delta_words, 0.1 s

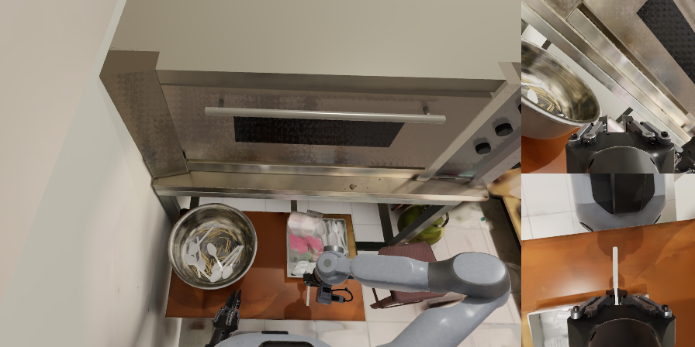R 207 1229 235, -10 100 2, -99 -10 13, 6. L -50 1125 189, 32 11 94, 69 -70 -16, 24. Camera 1316, 2 87 50, 100 -2 0

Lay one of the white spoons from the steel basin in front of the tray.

R right 28 down 13 near 17 ccw 2 tipright 2 close 6 L right 1 tipaway 9 cw 3 tipleft 24 open 1
